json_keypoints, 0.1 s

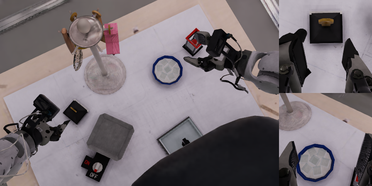R 433 -257 192, 75 60 -29, 62 -78 -3, 74. L 435 190 101, 29 -65 -71, -91 -41 1, 39. Camera 195 35 1134, 19 -10 -98, -45 -89 0
{"right": {"points": [343.6, -328.7, 226.8, 403.9, -219.6, 194.0, 462.2, -293.5, 190.7]}, "left": {"points": [400.5, 267.5, 185.8, 407.7, 177.7, 101.2, 461.9, 201.9, 100.9]}}

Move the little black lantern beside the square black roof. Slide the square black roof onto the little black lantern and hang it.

{"right": {"points": [330.4, -344.4, 199.4, 396.2, -238.8, 164.7, 450.6, -317.2, 160.9]}, "left": {"points": [400.7, 267.2, 185.9, 407.8, 177.3, 101.4, 462.2, 201.6, 101.1]}}
